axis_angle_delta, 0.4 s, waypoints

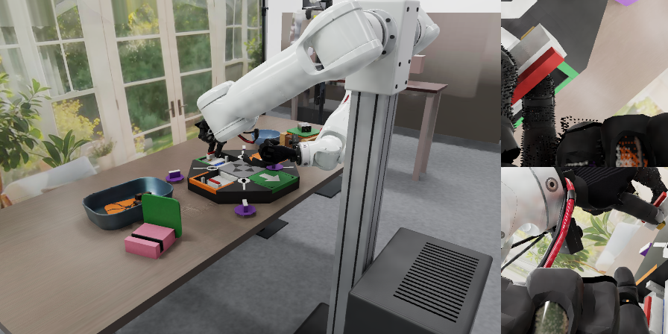R 380 -13 125, 96 -23 -14, -25 -96 -16, 61, tips -30 -116 199, -12 -184 200, 0 -131 118, 8 -123 102, 20 -127 101. L 541 21 86, 0 0 -100, 100 -10 0, 14, tips -24 147 188, -8 157 178, -19 132 96, -3 134 89, 8 132 78. Camera -325 938 550, 56 -73 -38, -79 -61 0

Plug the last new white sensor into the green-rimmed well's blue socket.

right position: -0.2 -4.8 1.9; rotation: 0.47 0.75 -0.46 12.9; gripper: 6.3; thumb: 0.0 0.0 0.0; ring: 0.0 0.0 0.0; little: 0.0 0.0 0.0
left position: 0.0 0.1 -0.2; rotation: 0.60 -0.51 -0.62 0.2; gripper: 0.0; thumb: 0.0 0.0 0.0; index: 0.0 0.0 0.0; middle: 0.0 0.0 0.0
